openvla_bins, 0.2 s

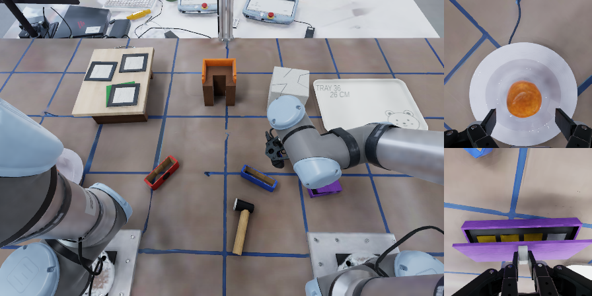R 285 35 728, 50 35 79, -19 -85 49, 15. L -562 61 687, 2 49 87, 71 -61 33, 82. Camera 725, -1 -49 -87

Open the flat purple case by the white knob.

134 123 123 123 105 141 0 128 128 128 128 128 128 255
